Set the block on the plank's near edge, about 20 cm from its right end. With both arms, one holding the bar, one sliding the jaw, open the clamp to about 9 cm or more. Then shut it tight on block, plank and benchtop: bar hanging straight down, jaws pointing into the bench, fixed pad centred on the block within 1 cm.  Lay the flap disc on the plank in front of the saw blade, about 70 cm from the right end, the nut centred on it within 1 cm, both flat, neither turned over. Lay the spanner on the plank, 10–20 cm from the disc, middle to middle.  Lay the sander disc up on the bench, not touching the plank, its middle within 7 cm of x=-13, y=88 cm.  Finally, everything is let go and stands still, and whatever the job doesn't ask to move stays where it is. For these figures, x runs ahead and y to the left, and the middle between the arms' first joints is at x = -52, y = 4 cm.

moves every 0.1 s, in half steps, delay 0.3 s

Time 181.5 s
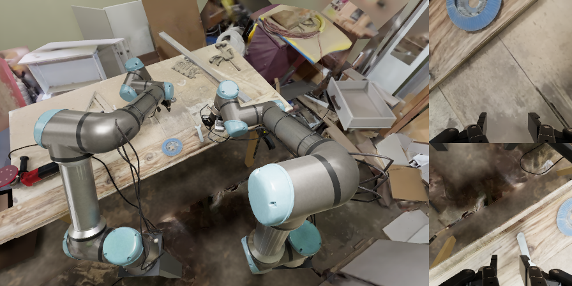C557 R500723415484597519401483502032 L430742463522597502403522512056

R554474509506496487500 L515506648508490526500
R530484506504498493500 L508504597507494517500
R516490503 L504502558505496510500
R508494501 L503500530503498505500
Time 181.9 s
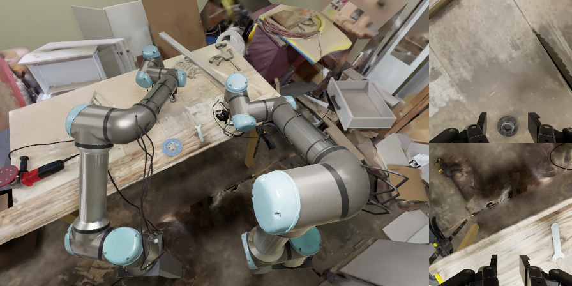C557 R517716418497597524400498496032 L433744489507599508400506508056

R506496500 L501498515
R504498499 L500496506
L499496504
hold
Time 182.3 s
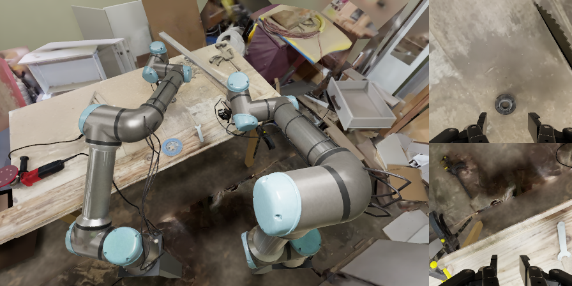C557 R519714419499597525400500495032 L434745498501599510400501506056

hold
hold
hold
hold
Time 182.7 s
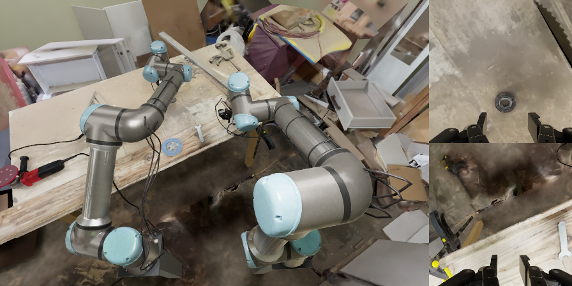C557 R520714419499597526400500495032 L434744499501599510400500505056

hold
L500510500
L499518502
L501542504
L501566509
L501584511
L501594511
L501584509
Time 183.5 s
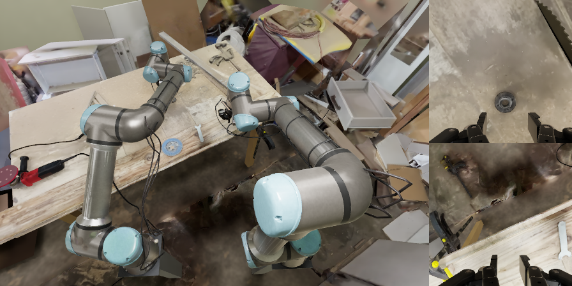C557 R520714419499597526400500495032 L434745499501599510400500505055

L502574507
L501554504
L501540504
L499526502
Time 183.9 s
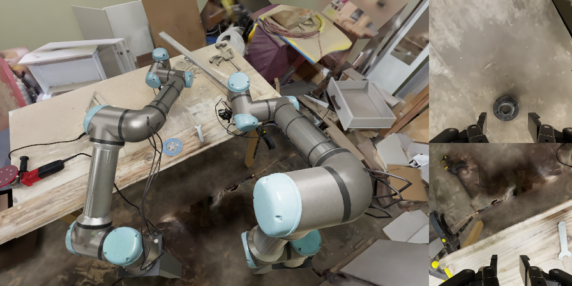C557 R520714419499597525400500495032 L434755501501599510400500505055

L499516502
L500510500500500500460
L500506500500500500460
L500504500500500500460
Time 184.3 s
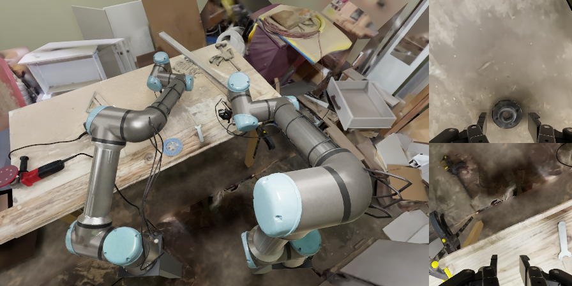C557 R520714419499597525400500495032 L434761501501599510400500505055

L501502498
L501502498500500500460
L501502498500500500460
L501502498500500500460
